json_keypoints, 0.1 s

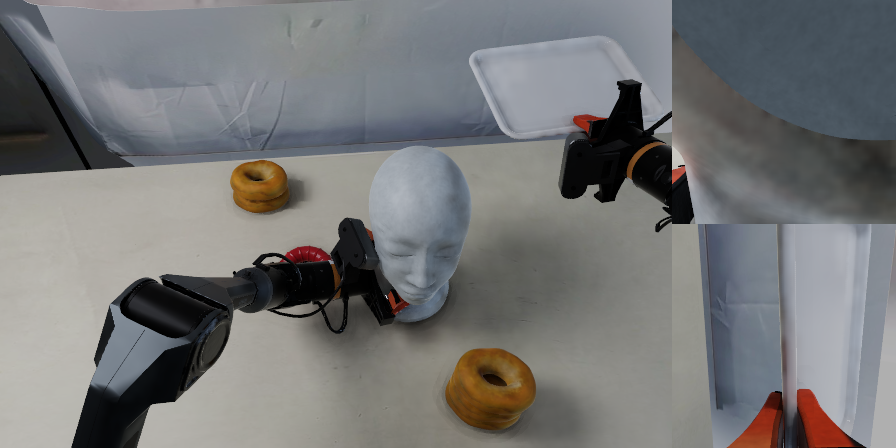R 509 -365 234, 92 9 -37, 37 4 93, 8. L 405 -112 56, 25 -94 -22, -97 -25 -2, 89. Camera -17 33 727, 61 -5 -79, -8 -100 0
{"right": {"points": [397.7, -376.3, 278.8, 503.3, -365.6, 221.0, 513.8, -364.4, 247.4]}, "left": {"points": [375.1, 1.0, 81.7, 352.2, -125.9, 54.6, 457.5, -98.8, 57.2]}}

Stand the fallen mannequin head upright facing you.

{"right": {"points": [397.7, -376.3, 278.7, 504.8, -365.4, 224.8, 512.2, -364.5, 243.3]}, "left": {"points": [374.4, -4.6, 76.4, 370.4, -126.3, 49.7, 436.1, -110.2, 52.2]}}
